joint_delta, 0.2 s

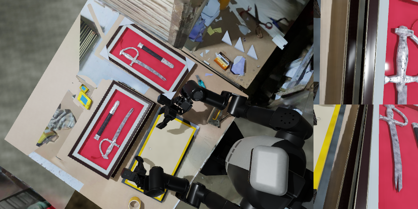R joints -32 -1 9 -83 -71 80 -30, 512 51 123, 30 62 -72, 24 -78 -58, 92. L joints -24 10 5 -97 -40 89 -50, 522 373 79, 48 1 -88, 3 -100 0, 92. Camera 555 17 1343, 1 -5 -100, -87 -49 2

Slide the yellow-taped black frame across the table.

R342505564805441442590500 L433496487612508498523500
